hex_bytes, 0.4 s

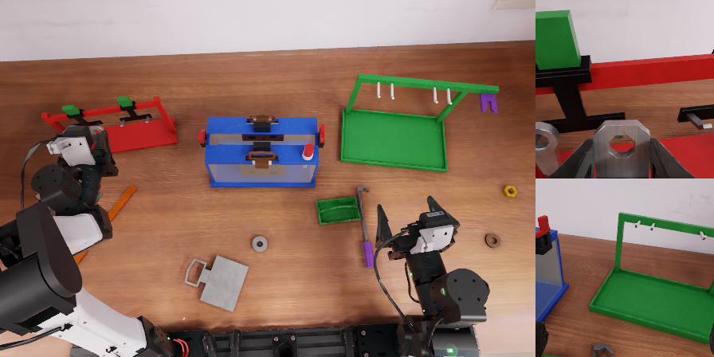R 258 630 181, -13 12 98, 98 -10 14, 91. L -384 684 360, -6 18 98, 100 1 6, 32. Camera 797, 0 94 35, 100 0 0

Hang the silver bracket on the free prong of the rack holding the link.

8008008008008008000007D980B7FC8797FA7C5FFF
